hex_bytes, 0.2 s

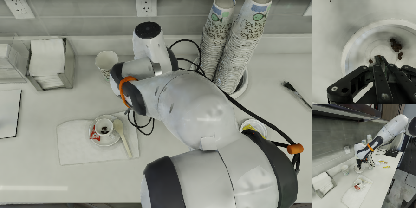R -30 852 480, 0 100 2, -92 1 -40, 8. Camera 893, -1 89 45, 100 1 0

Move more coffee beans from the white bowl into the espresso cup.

86A94D75C7FF7F5868FF5
